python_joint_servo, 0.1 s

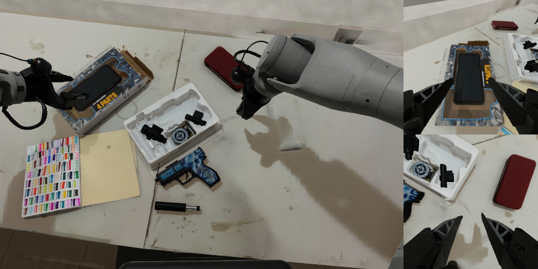R joints 2 -54 -29 -84 67 44 25, 479 -114 66, 11 22 -97, 90 -43 1, 47. L joints 45 -30 -35 -62 -39 19 -51, 530 347 81, 44 -49 -75, -72 -70 4, 82. Camera 107 0 806, 36 0 -93, 0 -100 0
right.servo_j([0.035, -0.934, -0.501, -1.462, 1.164, 0.774, 0.433])
right.gripper.move(0.047)
left.servo_j([0.792, -0.524, -0.609, -1.076, -0.684, 0.333, -0.894])
left.gripper.move(0.082)

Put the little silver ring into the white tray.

right.servo_j([0.041, -0.741, -0.490, -1.504, 0.994, 0.762, 0.562])
